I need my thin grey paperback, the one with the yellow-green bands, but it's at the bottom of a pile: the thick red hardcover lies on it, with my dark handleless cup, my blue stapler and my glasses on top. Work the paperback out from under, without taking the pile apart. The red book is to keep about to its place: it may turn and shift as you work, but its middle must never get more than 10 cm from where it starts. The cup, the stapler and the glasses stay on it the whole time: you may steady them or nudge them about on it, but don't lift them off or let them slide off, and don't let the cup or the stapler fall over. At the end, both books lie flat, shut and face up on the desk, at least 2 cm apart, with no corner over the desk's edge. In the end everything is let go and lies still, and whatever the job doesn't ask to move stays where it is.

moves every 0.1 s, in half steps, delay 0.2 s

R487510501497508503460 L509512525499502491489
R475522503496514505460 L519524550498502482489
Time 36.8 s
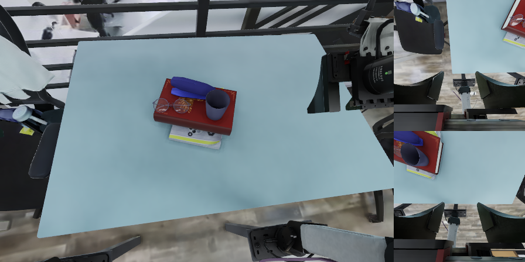C565 R580582302492589544599502513087 L409578280494586551599501510087

R462532504495522507465 L528534576497504475493
R455534506497528507488 L538536588499506470500
R457526507501532509493 L541526587504504467500
R461520506503536508500 L546518587509504467500
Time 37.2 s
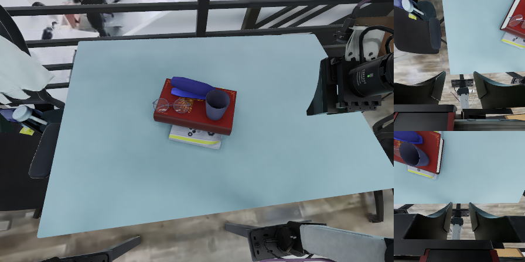C565 R575588303492592539600506508037 L411585288502589545599493510077

R462518504506536507500 L548514585511504466500
R460518504506536507500 L553518590509504465500
R473508502507528505500 L543508566508504473500
R474510505509530506500 L543510566507502471500
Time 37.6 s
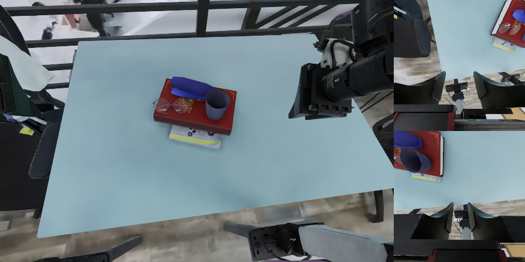C565 R568594303494593537599509494037 L415592299515589544597480509077

R470514505509532506500 L547512568506502468500
R463522502507532505500 L550518575507504466500
R460524504509534506500 L557528580503504465500
R464524505510536506500 L560530577501504464500
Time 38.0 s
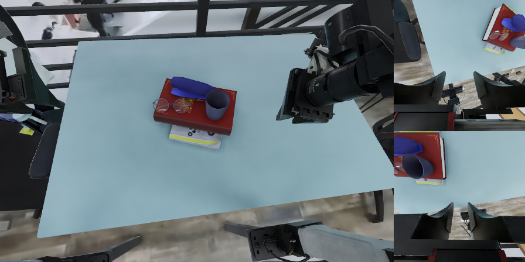C565 R562599303497593537598510483037 L420597309525587543594468509077

R464524505510538506500 L561526580504504463500
R476510506510530506500 L548510558505504470500
R476510506512530507500 L551512556505502470500
R474516505512532507500 L554514560504502467500
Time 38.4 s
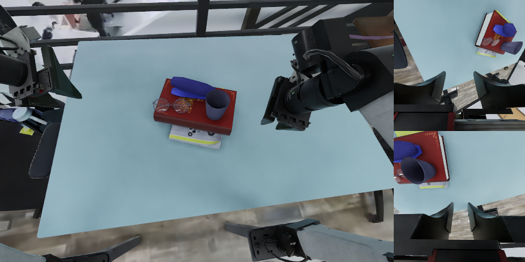C565 R556605303500593538595512470037 L426606318537584540589456510077

R467524502512532507500 L562524567504504463500
R464526503512534507500 L565536571500506461500
R467526507514536508500 L568538568499506459500
R467526507516536508500 L570532568501506460500
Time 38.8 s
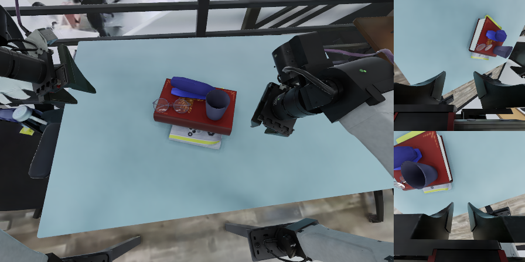C565 R550611303502592539590515459037 L432612326547579539583446510077

R479512509515528506500 L555512547504504467500
R479512509515528506500 L557510546504504467500
R477514510517530507500 L561514548503506465500
R473526504516532508500 L568530552500506461500
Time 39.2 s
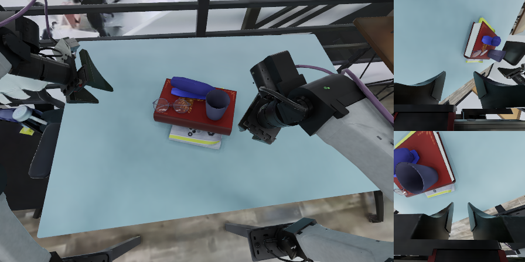C565 R546617303505591541584519449037 L439619334557573537576435511077

R473530502516532508500 L574544553499508459500
R476530508518534509500 L577540550500510457500
R475528509520534510500 L579532550502510456500
R483514511516528508500 L560512539505508465500
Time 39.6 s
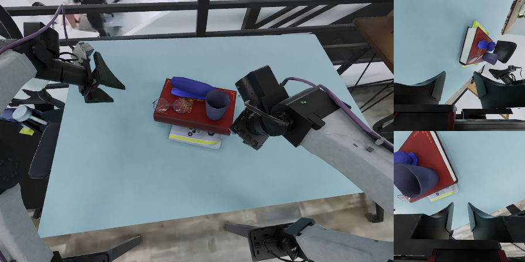C565 R541624302508590543576523440037 L447629341568565535566425511077

R484516513516528508500 L562506535508510464500
R484520513516528508500 L562500535509512465500
R484532507514526508500 L564508534510514463500
R487528506513522505500 L559512525506512468500
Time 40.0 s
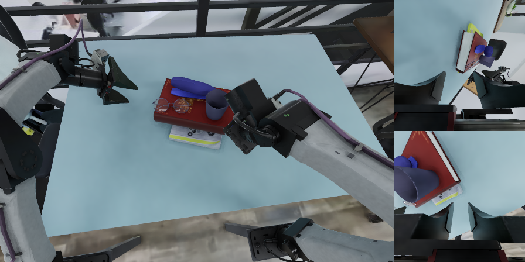C565 R537628303509587548568530433037 L455634346576555534556417508077

R489524511513522505500 L555504519507514471500
R491522512511520504500 L547490516510512474500
R494522510510518502500 L542488514509512476500
R497520507508516501500 L539490511509512478500
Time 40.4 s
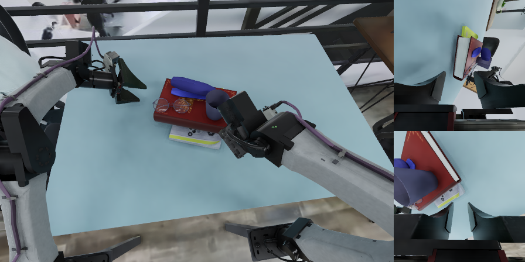C565 R535633303509586551561535429037 L462638349583546532547412504077

R497518507508514501500 L534494507508512480500
R500516506508514501500 L532496506505512481500
R500518504506512500500 L531496504505512483500
R500518504507512498500 L531498504505512483500
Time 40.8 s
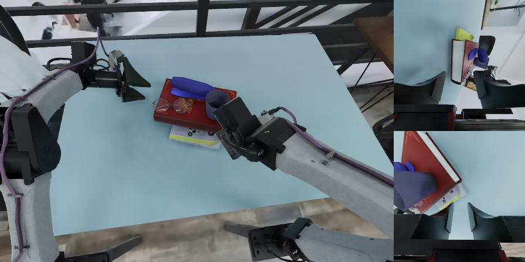C565 R534636304510585552556539426037 L466638351586540532542409499077

R500514504505510498500 L529494503506510485500
R501510503503508497500 L523490502505510487500
R504506501503506497500 L517490500503508488500
R506504500501504496500 L512494496500508489500
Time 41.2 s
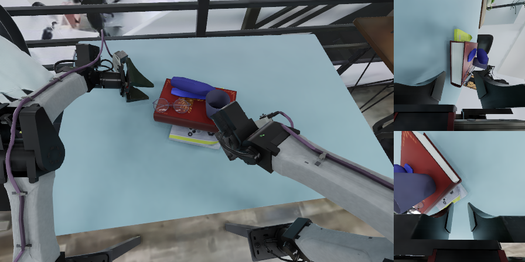C565 R533637304511584553553541425037 L468638352588536532539408497077

R506504500502504494500 L512494496500508489500
R506504500502504494500 L510496495499508491500
R505504498 L510496497500506494500
R505504498 L508496497500504496500
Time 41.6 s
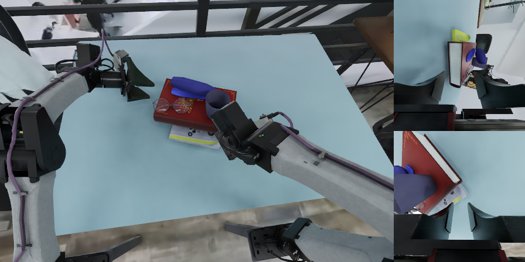C565 R533637304512583554552541425037 L469638352589534530537407496077

R505502498 L505494498
R505502498 L503496499
R503502497
R501504496
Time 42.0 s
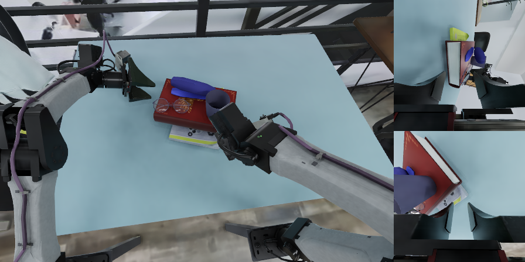C565 R533638305513583555551541425037 L470637352590532528535406495077

hold
R501504498500496500500 L501514498
R500508500501494503500 L504526495
R496512505505490504500 L516542491499502502500
R489510511508484507500 L528558483
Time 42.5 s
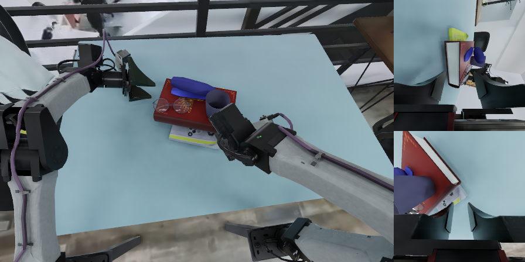C565 R534639304514583554552540424037 L470637352590532529535406494077

R485508518511482511494 L540556481
R479504522510482513494 L543552483
R478498524510484513500 L536536490
R477496525510488513500 L527526498
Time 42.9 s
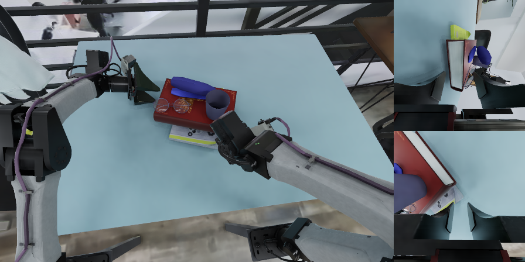C565 R534644303512583555556540428032 L476643349592531526534406494077

R478500524506490511500 L517520500500494504500
R481502521505492509500 L512516503500494506500
R484506519503494508500 L512514503500494506500
R487506516502494507500 L513516501498494506500
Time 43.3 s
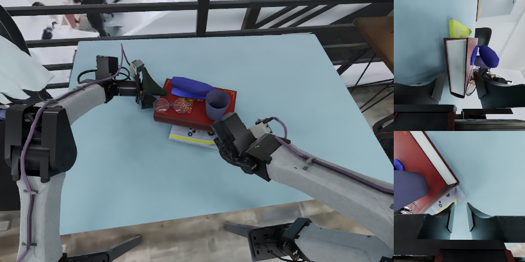C565 R533645305508581558557544431032 L480645348592530525533406493077

R488508515502494507500 L515516500498494506500
R489504513502494507500 L509516499498492506500
R489502511502496507500 L504516500498492506500
R489498511502496507500 L497514501498492506500
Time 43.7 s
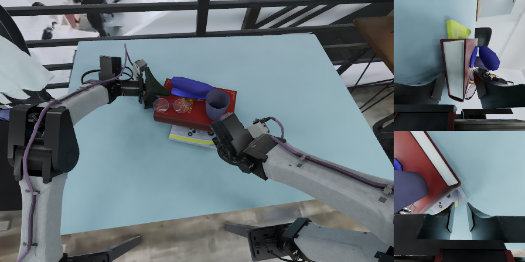C565 R532647306508581559557545431032 L483645348592530524533406493077

R489496511500496506489 L496508505500492506492
R492496510500496506489 L497506503500494506492
R492496510500496506486 L497508503500494506485
R492494510502496505492 L497504501500496504489
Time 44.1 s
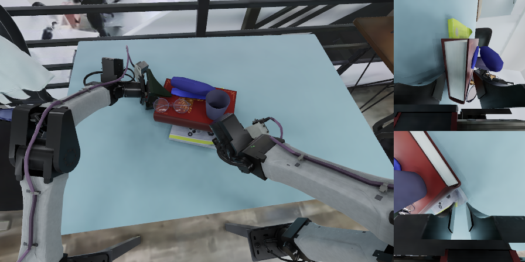C565 R532648306507581558557545431022 L484646348592531525533406495069

R493496508501496503491 L498500499501496503483
R494498504501496503495 L497502501500496504486
R497498503500498500494 L497502501500496504460
L498504499500498504460
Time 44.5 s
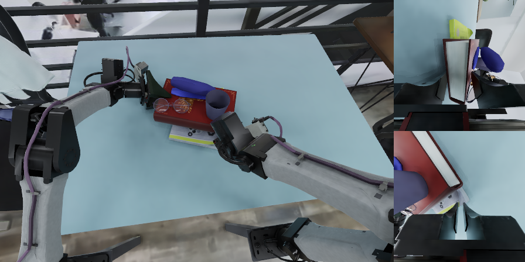C565 R531647307504581559557546432009 L484646348591531526533406495062

R499500502500500500494 L498502499500498504460
hold
hold
hold
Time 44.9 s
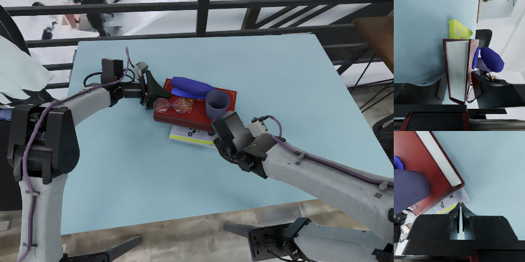C565 R530647308504580559557547433003 L484646348591531527534406495062

hold
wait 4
R501500498 L490496505
R501498498 L482492508502498505490
R507498498499500497498 L463488513504498506490
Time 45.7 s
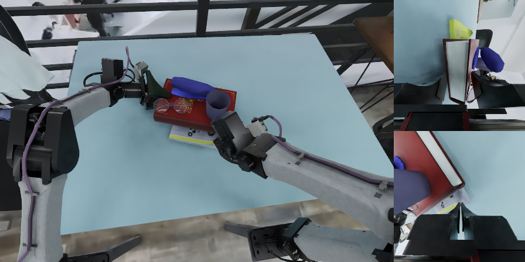C565 R530647308504580559557547433002 L484646348591532526534406495062

R512500496498500495498 L450484519506498507490
R528502494497498492498 L434486526507498505490
R544504492496498488499 L417488530509496504490
R544504492498498488499 L419492531509494499490
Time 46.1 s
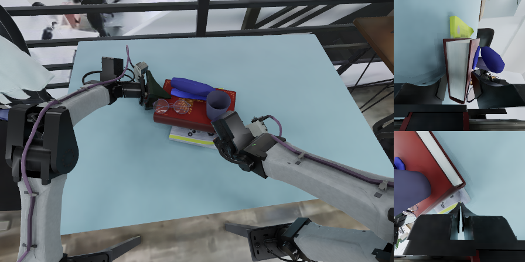C565 R530647308503581559557547433002 L483645347591535524537407497062

R558506490500496485499 L418498534510494497490
R569508488498496482499 L423498537512494496490
R578510488499496480499 L430496537512496496490
R577510485499498476499 L439498536514496497490
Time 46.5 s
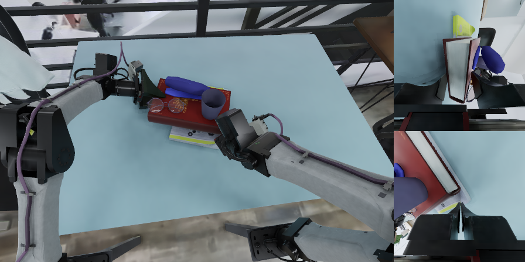C565 R531647308498581558558548435002 L477644347590537524539408499062

R577510485501500477499 L449498532512496496490
R577510485501502477499 L456498530510496495490
R579510484501502477499 L460498531510496495490
R579510484499502476499 L460498531510496495490
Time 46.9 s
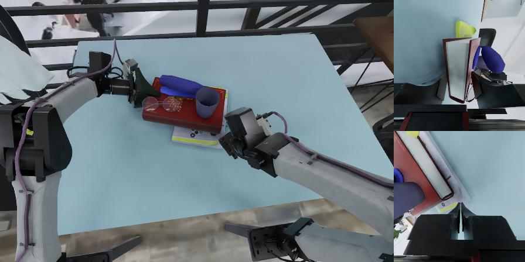C565 R534647308494581558561549438002 L473644348590537524539408498062

R579512484499502476499 L457498533511496494490
R579512484499504476499 L457498533511496494490
R574512486501506477499 L459498533511496494490
R568512486501508477499 L462498532509494495490
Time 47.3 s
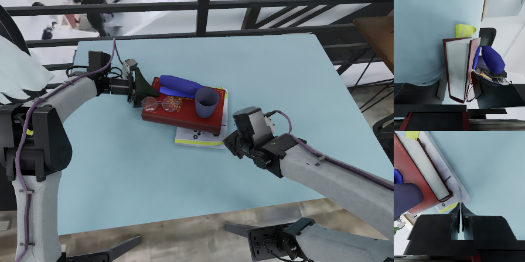C565 R537646308491582557564549441002 L473644348590537524539408497062

R564512484501510477499 L462496530509494495490
R562512485499512476499 L462496530509494495490
R562512485499512476499 L464496531509494495490
R562512485499512476499 L465496529509494495490
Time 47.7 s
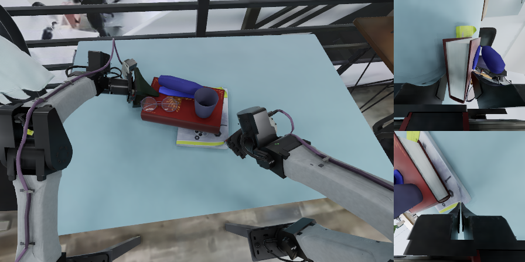C565 R538646308490581557565549442002 L472645348590537524539408497062

R562512485499512476499 L473492526508494497490
R560512485499512476499 L486488520507494498490
R560512485499514476499 L499488514507498498490
R558514484498514478499 L505490510
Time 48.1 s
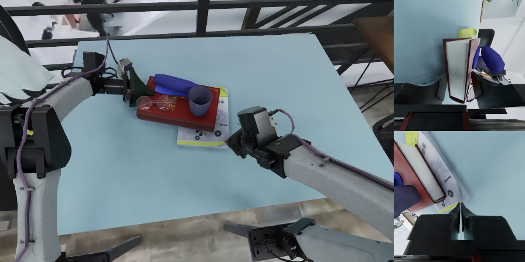C565 R538646308491581558565549442002 L467645350590535526537407496062

R553514484498512478499 L505492509
R552516484497512480499 L504492506
R549516485497512480499 L506494502
R547516484495512479499 L504496500
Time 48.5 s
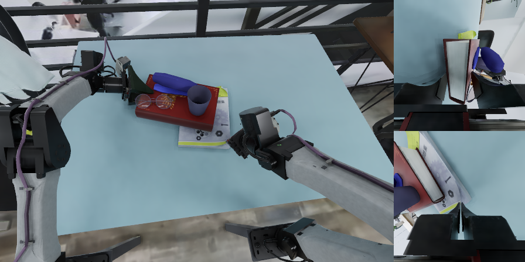C565 R539646308492580559565549442002 L467645352590535527537407494062

R547516484495512479499 L504498500
R547516484495512479499 L505498498
R545516483495512479499 L505500498
R558516484495504479499 L505500498
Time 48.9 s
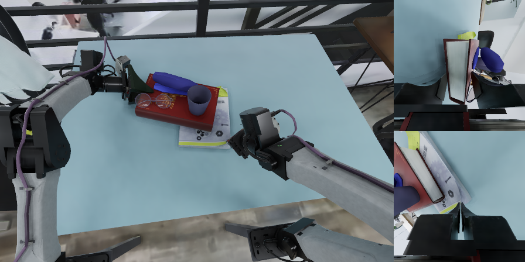C565 R539646308492580559565549442002 L467644352590534528537407494062

R570516487495496479499 L503500497
R587514487495488481499 L503500497
R592512489496480483499 L503500497
R601510490497472486499
R606510492497466486499
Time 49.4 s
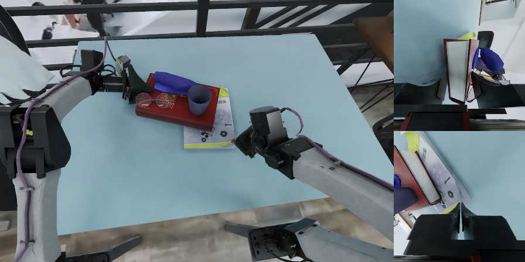C565 R547646309490580559570548447002 L468644352590534528537407494062

R583510490499472487499
R581508491499466487499
R582508494499462487499
R578508494496464488499
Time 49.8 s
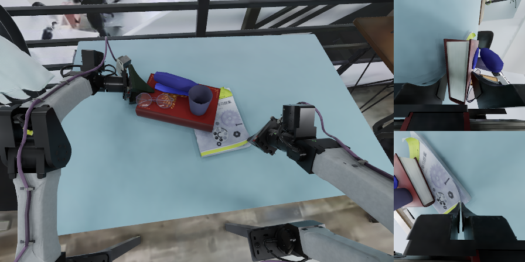C565 R560645310481579558577548459002 L468644352590534528537407494061

R581506497496462488499 L503502499
R584504501497460486499 L507502498501500503490
R578504498496464488499 L507504498
R583504496497466486499 L512504498
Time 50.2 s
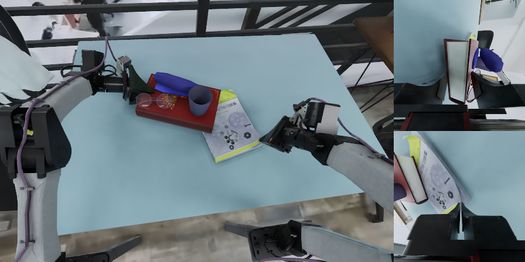C565 R572646310472579555583548472002 L468644352590534527537407494061

R589504496497468486499 L517506496500500504490
R585504497497474486499 L517506496
R593504498498476484499 L517506496
R601502499500478483499 L516508498500498506490
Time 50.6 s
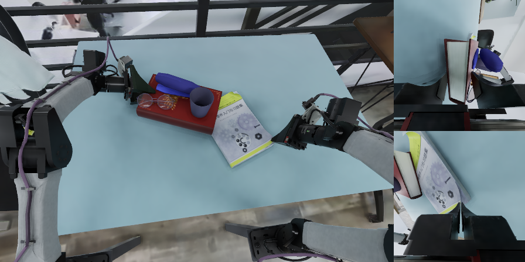C565 R582646311464579549586549484002 L470644351590534526537407493061

R601504501501482481499 L512508498500498506490
R607504501500482483499 L511508500500496506490
R613502501500482483499 L512510498499496508490
R599502505501486481499 L509510499499496508490
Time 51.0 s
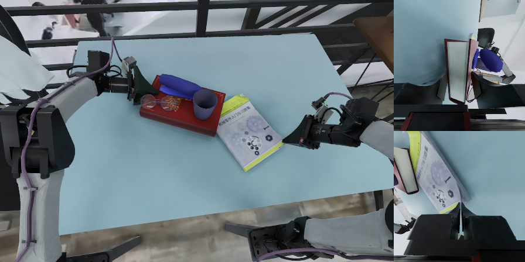C565 R591646309458579545586551492002 L473645351591534525537407492061

R599502500501486486499 L506508502501496509490
R595502499501488487499 L501506503500496506490
R596502501501490487499 L495506502500494506490
R592504502500492483499 L492506503500494506490
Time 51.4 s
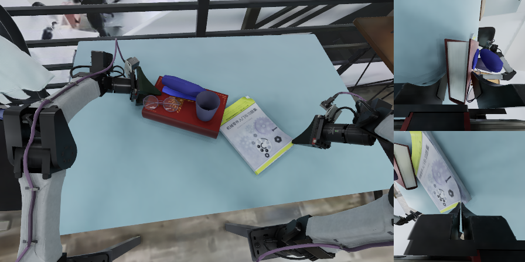C565 R600646309451577541584555497002 L475645350591534524537407492061

R584502505502494479499 L492506503500494506490
R585506508503496475499 L492504503500494506490
R588510506504498474499 L494502504500494506490
R591512508505498472499 L493500506502496507490
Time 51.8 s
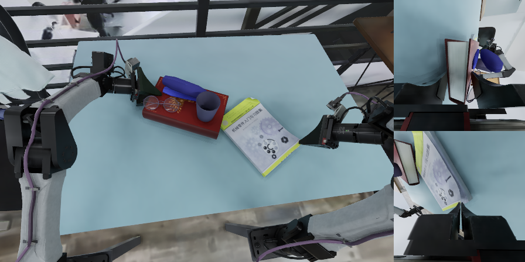C565 R604645308445574539581559499002 L475646350591535524537407494061

R593514509504498469499 L493498508506496507490
R594514511504500467499 L493496508506496507490
R590512512505500470499 L495494507507498505490
R587512515505500470499 L495490507509500506490
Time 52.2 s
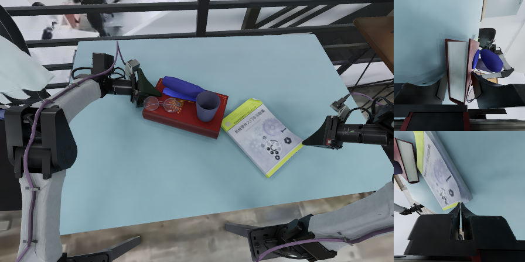C565 R607645307444574538580560500002 L474647350590536524538408497062

R580510516507500472499 L501484503506502500490
R544506526509498482499 L504486495494500498490
R520504531508496490499 L504486495494500498490
R515504532509496493499 L504486495494500498490
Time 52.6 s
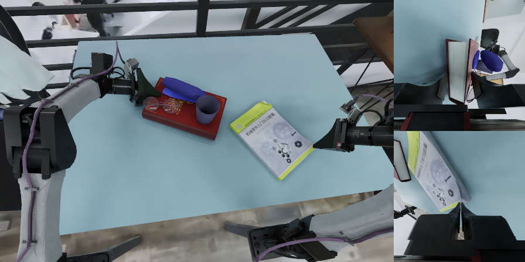C565 R617646305453580537586551498001 L473648351589538527541409491061

R515502534509498493499 L504486495494500498490
R514502531509498493499 L504488495494500498490
R511502526507498494499 L504490495495500496490
R512502524507500494499 L504490495495500496490
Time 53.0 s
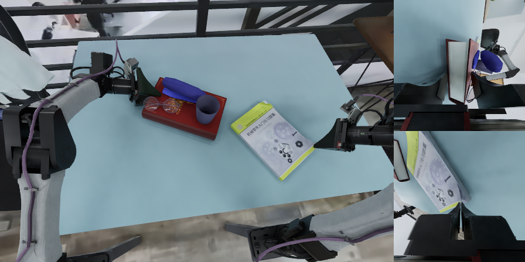C565 R617646306454581537586550499002 L473647351588538527542410491061

R509502521509500495499 L504492495495500496490
R507502516506500496499 L504492495493500495490
R507502516506500496499 L504492495493500495490
R507502516506500496499 L504494495493502495490
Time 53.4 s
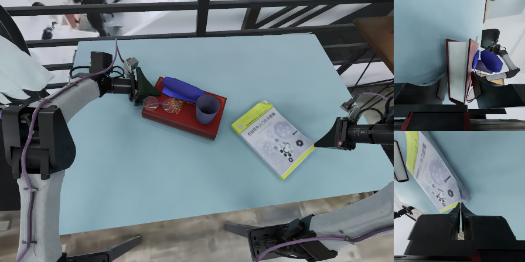C565 R618646307454581537587549500002 L473647351588538527542410491061

R507502516506500496499 L505494493493502495490
R508502514506500496499 L504494495495502496490
R508502514506500496499 L503494497
R506502513506500496499 L503494499
R506502513506500496499 L503494499
R506502513506500496499 L503494499
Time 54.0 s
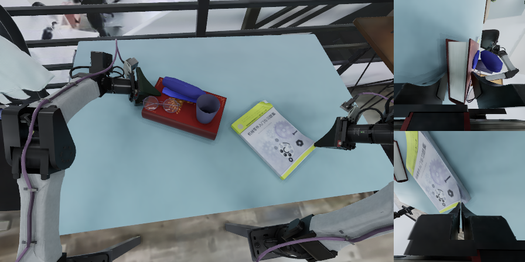C565 R618646307454581537587549500002 L473647351588539527542410493061

R506502513506500496499 L503498497
R506502513506500496499 L503498497
R506502513505500498499 L503498497
R506500513505500498521 L503498497501502496514
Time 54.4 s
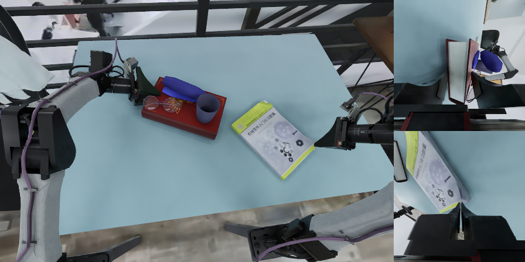C565 R618646307454581537587549500002 L473647351588539527543410494061

R506500513505500498521 L503500497501502496505
R502492505504500500524 L501500498502500501507
R488484487497500507509 L503498497509502506500
R486476475496500509511 L498498499511498511500
